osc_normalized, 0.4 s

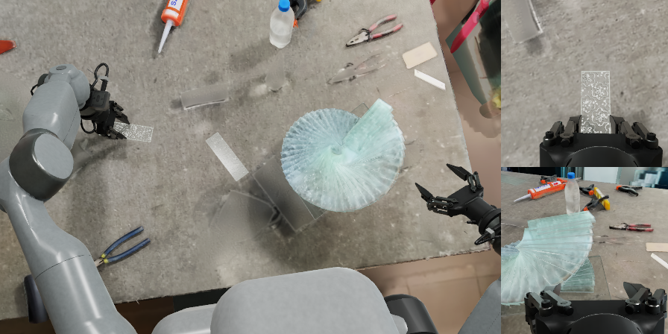R 297 -455 209, 74 31 -60, 38 -92 0, 89. L 575 283 23, -6 -25 -97, -96 29 -1, 43. Camera 114 -1 1313, 23 -3 -97, -14 -99 0

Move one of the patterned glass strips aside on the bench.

[0.000, 0.000, 0.000, 0.000, 0.000, 0.000, -1.00, 0.014, 0.010, -0.047, 0.000, 0.000, 0.000, 1.00]
